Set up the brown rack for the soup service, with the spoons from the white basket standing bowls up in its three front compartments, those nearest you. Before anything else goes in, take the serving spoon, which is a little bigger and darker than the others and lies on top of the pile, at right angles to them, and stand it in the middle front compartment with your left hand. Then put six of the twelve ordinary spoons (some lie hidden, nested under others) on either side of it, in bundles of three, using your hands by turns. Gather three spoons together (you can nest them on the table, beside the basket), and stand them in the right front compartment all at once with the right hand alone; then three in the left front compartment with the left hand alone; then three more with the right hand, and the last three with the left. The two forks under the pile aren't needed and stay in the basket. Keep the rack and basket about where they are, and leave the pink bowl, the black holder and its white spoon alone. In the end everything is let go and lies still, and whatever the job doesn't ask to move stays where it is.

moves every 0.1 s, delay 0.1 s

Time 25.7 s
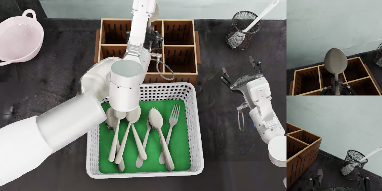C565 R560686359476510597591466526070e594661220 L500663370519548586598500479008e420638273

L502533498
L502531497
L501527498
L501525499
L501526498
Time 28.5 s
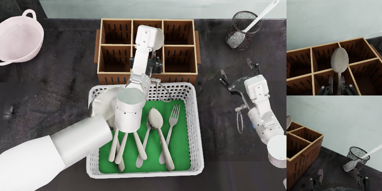C565 R557687356477518595591469528067e595660219 L501687367519548586598501478018e421646268

R474493478483499501491 L489477478
R477493481485499501487 L479486479497504502500
R480494484487499501491 L472493480494508504500
R484495488490500501495 L469494486494507505500
R484496490491500501492 L470494488495507504500
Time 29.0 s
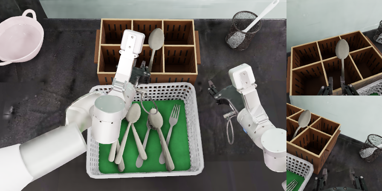C565 R546686346475545586591481537050e596659218 L492680355523554581595503470018e407643263

R484500489490500501492 L469495486496508504500
R483500489490500501495 L465496486496508505500
R489499493494500500500 L477496492498505503500
R489499493494500500492 L477496493498505502500
R486503489490500500492 L473498486496509503500
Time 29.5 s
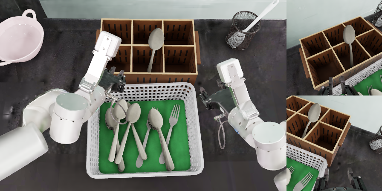C565 R539688340475560576591488539040e592662222 L478680347532563571589505455018e391635257

R482502488489500501495 L464498486496509504500e472482478
R488499494494500501500 L476497492498505503500e484490486
R489499494494501501492 L477498491498505502500
R487503490490501500492e490503512 L474499485496509502500
R481502489490500501495e497497518 L463499486496509504500
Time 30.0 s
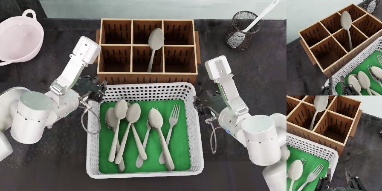C565 R532690334475572564592497539029e587664227 L465680340539569561581506442018e381627249

R491500495495500500500 L476498493498505502500
R492502494494500499492 L477498492498505502500
R488505489489501499492 L473499486497509502500
R487503490489501499495 L464499485497509502500
R493501496495500499500 L475499493499505501500
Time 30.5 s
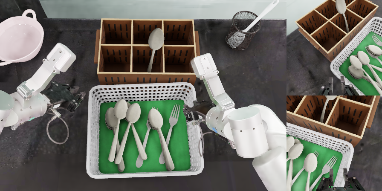C565 R525692329475581553592504538021e587661235 L453680334545573551572504430018e374619241

R492502494494500499495e502492515 L475499493499505501500
R487505489490501499495e498492519 L472499487498509501500
R487503490490501498500 L463499487498509502500
R490501494494500500500 L476498493499505501500
R489502494494500500500e503488517 L477499493499505500500
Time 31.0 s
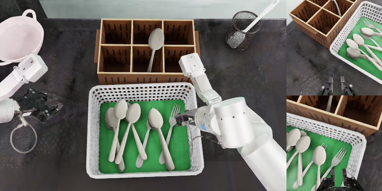C565 R519694324476589539593509536017e586657244 L439680327551576541560503420018e369612232

R488504491491501499500e506482522 L476499489498508500500
R493502494493501498500 L471500491498506501500
R493501495494501499500 L478498493499505500500
R494501496496500499500e505485515 L484499496500504500500
R493501497496500499500e507481517 L492499500
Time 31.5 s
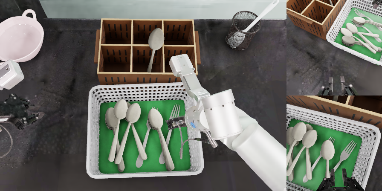C565 R514696320476593528593514533017e587652250 L430680322556577532550500413018e368610229

R496502496495501499500 L497499502
R495502496495501499500 L499499502
R494502496496500499500e502485514 L499499502
R494501497496500500500e504481515 L499499502
R498500499497500499500 L499499502
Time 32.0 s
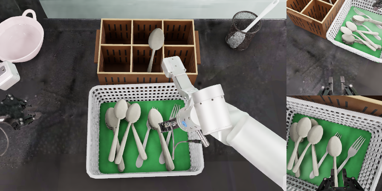C565 R510697317477595519593517531017e588646257 L429680322556577531549500413018e368610228

R497501498497501499500
R496501497497501499500e501485511
R497500499e503486509
R502499503
hold
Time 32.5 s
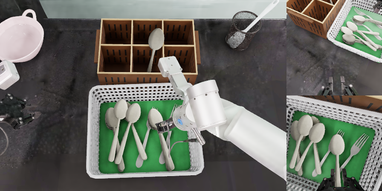C565 R509697316478596515594517530017e588640262 L429680322556577532549500413018e368609228

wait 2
R499510501493498502500
R497519502487497503500
R497522504485498503500e486488517
R496521503485497503500e484485519
R500518504492498500500
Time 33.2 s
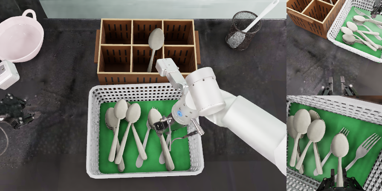C565 R507705315472596496591528530017e584639265 L429680322556577532549500413018e368610228

R496517502
R494517498
R494516496e498498503
R496512496e500493504
R500507500
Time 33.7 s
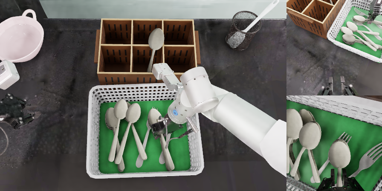C565 R505713316472596491591530529017e580638268 L429680322556577532549500413018e368610228

R500503500500500500483
R499501500500500501483
R499501500500500500492
R500501499500500500493
R500501499500500500493
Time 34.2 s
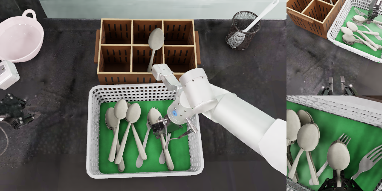C565 R505714316472596491591529529007e580637268 L429680322556577532549500413018e368610228

R501492499
R503483500
R504470505506500503493
R504462507511500506493e531482493
R505457505512500508493e535481490
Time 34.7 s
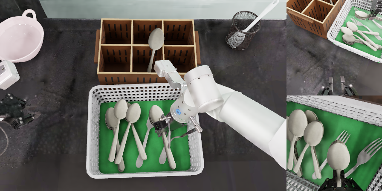C565 R506707316469595496590530530007e584634267 L429680322556577532549500413018e368610228

R507455505513500507493
R504472503508500504493
R500490501503499502493
R499498500
hold
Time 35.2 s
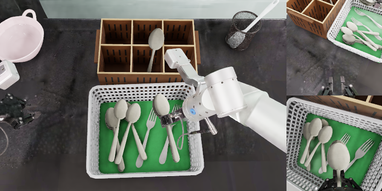C565 R508694318462592509588533535007e595629263 L429680322556577532549500413018e368610228

hold
hold
R502487512507502499493
R505476525514505498493
R506469531517506499493
R505469530517505499493
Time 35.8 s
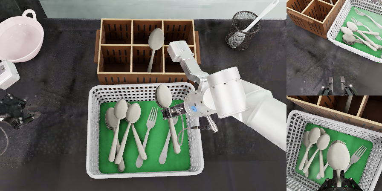C565 R510688324465591522590527535007e596628263 L429680322556577532549500413018e368610228

R506469530517505499493
R505469530517505500493
R506469530517506500493
R505469529517506500493
R506469529517505500493
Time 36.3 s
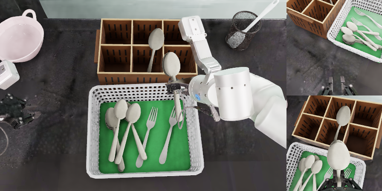C565 R513671341471578555594513531007e599626262 L429680322556577532549500413018e368610228

R506469529517505500493
R506472529517505500493
R505474529517504500493
R505486529515504501493
R505496527513504501493
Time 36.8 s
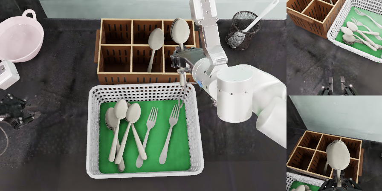C565 R517658356477559577597505526007e599626262 L429680322556577532549500413018e368610228

R504503521510503500493
R502504517507502500493
R502504514506501501493
R502503512505501501493
R502503509503501500493
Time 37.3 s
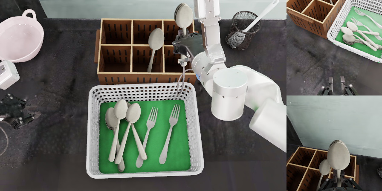C565 R519658366480545587598501522007e597628262 L429680322556577532549500413018e368610228

R501502508503501500493
R501501507504501500493e496507499
R501502507503501500493e496508499
R501503507502501501493
R501501506503501501493
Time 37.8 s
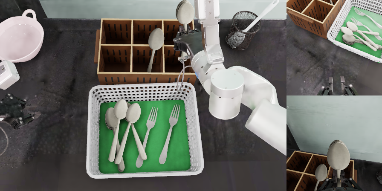C565 R520659370481541589598500520007e596631262 L429680322556577532549500413018e368610228

R500500503
hold
hold
hold
R498515499
R498529497
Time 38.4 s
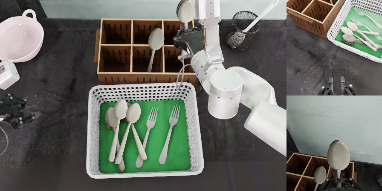C565 R520660371482538591598500520007e595632262 L429680322556577532549500413018e368610228

R499526496
R499525497
R498529498
R499525496
R499521498
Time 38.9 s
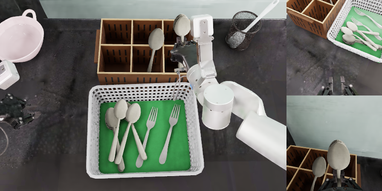C565 R520673369482538591598500520007e593636261 L429680322556577532549500413018e368610228

R499520500
R500524498
R500514499
R500511500
R500510500
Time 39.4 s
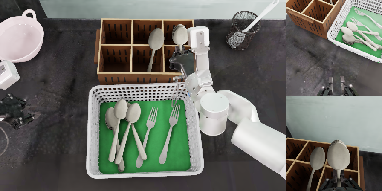C565 R519682369482538591598500520007e591639260 L429680322556577532549500413018e368610228

R500512499
R500509500
R499508500
R500505500
R500505499
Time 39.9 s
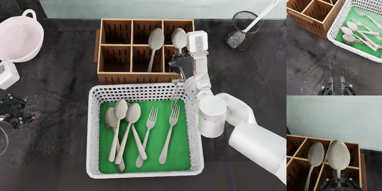C565 R519686369482538591598500520007e590641260 L429680322556577532549500413018e368610228

R500506500
R500507500
R499504499500499500514
R500501500500500500512
R501500500500500500509
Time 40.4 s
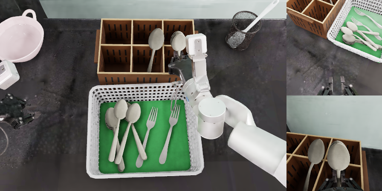C565 R519688369481538590598500520017e589641259 L429680322556577532549500413018e368610228

hold
Re499504497
Re499504497
hold
hold
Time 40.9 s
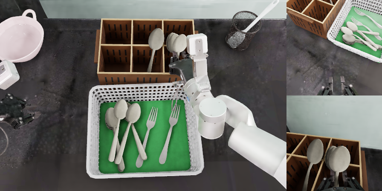C565 R520688369481538590598500520018e590642259 L429680322556577532549500413018e368610228

hold
hold
hold
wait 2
R501493493 L515500499496495501500
R503486486 L530501498492490502500
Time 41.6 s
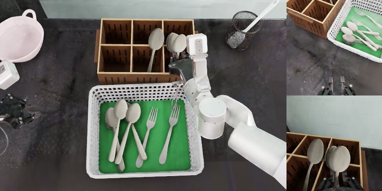C565 R519688369481538590598500520018e590642258 L429680322555578532551499414018e368610229

R505485486 L535498498493493502500
R507487485 L534500498494493502500
R508486483 L536501499493490503500
R508488485 L534503497493492502500
R513493485496496497500 L534505497494492502500
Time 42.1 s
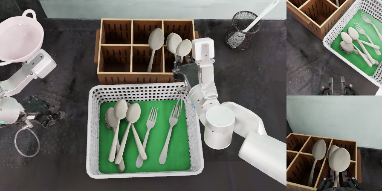C565 R521680361481538590598500521018e597639254 L445681321545584530567491426018e371615238

R520497483492493493500 L534509497493490503500
R522494488494494493500 L534509496494492502500
R521494487495492495500 L533510496494492502500
R524497484494490494500 L535512496493490503500e521512529
R526498486494492494500 L533511497494491503500e519505528
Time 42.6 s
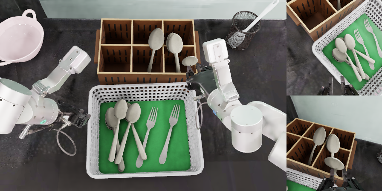C565 R529680351473551581594495535018e607631249 L460685320534590527580487442018e380624249

R524498486494492495500 L530509500496491504500
R525498484494490495500 L532510500495489503500
R525498487495492495500 L531510497495491503500
R525498487495492495500 L531510498496490504500
R525498484495489496500 L534511499496488504500
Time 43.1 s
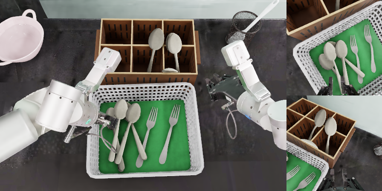C565 R540680341463564567584492554018e617620240 L477691319522594525592489463018e393628264

R525498487496491496500 L532510497496491503500e530498525
R528499485495490496500 L517505498498496501500e514491515
R530499481494487497500 L502500502
R527499489496492497500
R524499490497493498500
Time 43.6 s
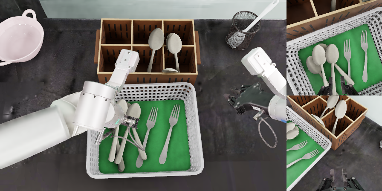C565 R551680333454571553571494570018e621613232 L485693319518596523595490470018e402627271

R522499485496490499500 Le499490503
R525499488496491498500 Le498488504
R515498495498495499500 L498500502
R512498497499497500500 L500500500
R512499494499495500500
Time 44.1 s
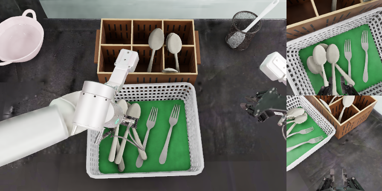C565 R559680326448575541560497580018e623610229 L485694319517596523595490471018e401625271

R513500494499496500500
R511500496499497500500
R509499496499497499500 Le499490504
R508499497500497500500 Le499490504
R508499497500497500500
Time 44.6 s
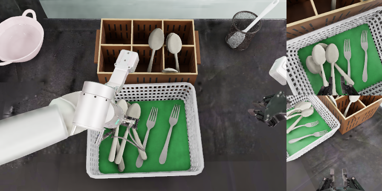C565 R563680323445576535552499585018e623609227 L485694319517596523595490471018e401623272

R509500497499498499500
R507499498499498500500
R505499500
R503499501
hold
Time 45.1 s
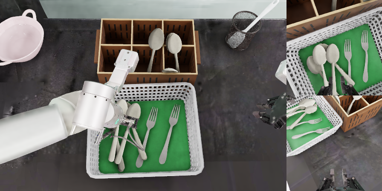C565 R566680321444577532550501587018e623609227 L485694319517596523595490471018e402623273

hold
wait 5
L500510500497500504500
L499521500494500508500
L500524500493500509500
L500524500493500509500
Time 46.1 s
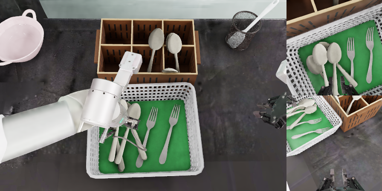C565 R566680321444577532550500587018e623608227 L485700318509598517596496472018e406623275

L500522501496500506500
L501521501e510503504
L501519501e506503502
L500516502
L500512501
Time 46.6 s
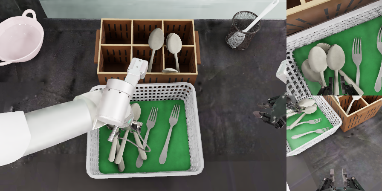C565 R566680321444577532550500587018e623608227 L485708319504599514596500472018e412625277

L500510500
L500506500500500500482
L500503499500501500482
L500502499499501500491
L500502499499500500493
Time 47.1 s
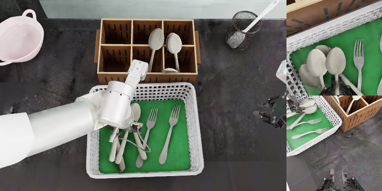C565 R566680321444577532550500587018e623608227 L485711320504599514596500471007e413626277

L500501499500500501493
L500501499500500501493
L500493498
L499484498
L500472501504500498493
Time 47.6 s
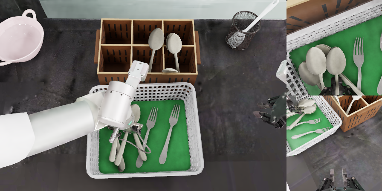C565 R566680321444577532550500587018e623608227 L485709318504599512596500471007e412625277

L500465503508500496493
L500462501509500495493
L499461501509500495493
L500475502506500497493
L500490503503500499493
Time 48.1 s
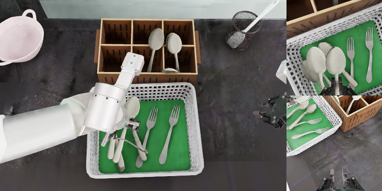C565 R566680321444577532550500587018e623608227 L485695318510597523596497471007e405621275

L500497502
L500497502
L500497502
L500497502
L500498502
hold
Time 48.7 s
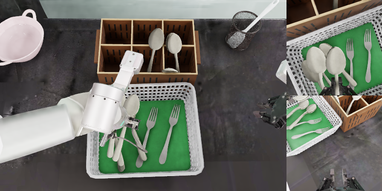C565 R566680321444577532550500587018e623608227 L485694318511596525596497471007e403620275

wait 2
L494492500
L488485500
L477487502500505501493
L470493503499511502493
L464497503499512502493e476484486
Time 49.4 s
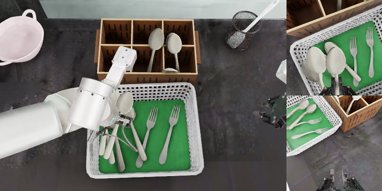C565 R566680321444577532550500587018e623608227 L478689319511596524594497465007e399617272

L463499503499511502493e477485485
L474500502499506502493
L475501501499506502493
L469501501499511502493
L475500502499507501493
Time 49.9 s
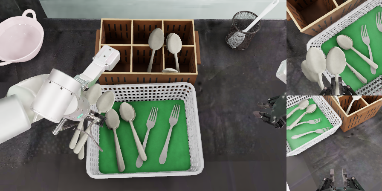C565 R566680321444577532550500587018e623608227 L462688321513597521584501446007e389612266

L476501501498506500493
L470502500498510501493e487489487
L474502501499505501493e490485492
L473500502499506502493
L468501502499511502493
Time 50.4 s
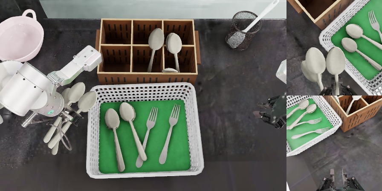C565 R566680321444577532550500587018e623608227 L451688322514597518577501436007e383608260

L475502501499506501493
L476504501498505500493e495482495
L470507503498510501493e495475496
L462512508499511503493
L468517507499511502493
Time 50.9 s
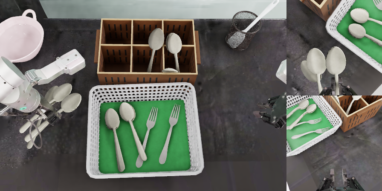C565 R566680321444577532550500587018e623608227 L436691324516598514562501422007e380602257

L475525505499512501493
L482530504499512501493
L489533500498511501493
L495533498498511501493
L497524497498507501493
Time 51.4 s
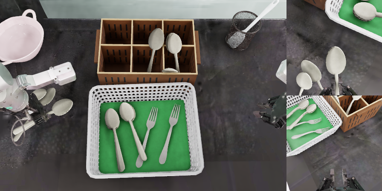C565 R566680321444577532550500587018e623608227 L428703327517598510545502411007e382601260

L498519496
L499518497
L499517497
L499514497
L499512498
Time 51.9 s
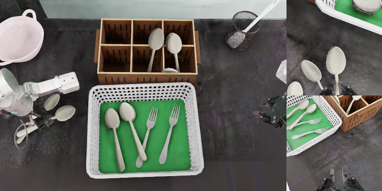C565 R566680321444577532550500587018e623608227 L428711327517598509541501409007e384604262

L499511498
L499510498
L499510498
L500511497
L500510497
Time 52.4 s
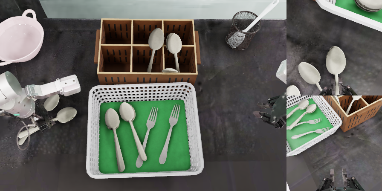C565 R566680321444577532550500587018e623608227 L428715327517598509541501409007e385606263

L499506497
L499504497
L499504496
L499504496
L499504496
L499504496
L499504496
L499504496
L499504496
L499504496
L499504496
L499504496
L499504496
L498501494
L497499492
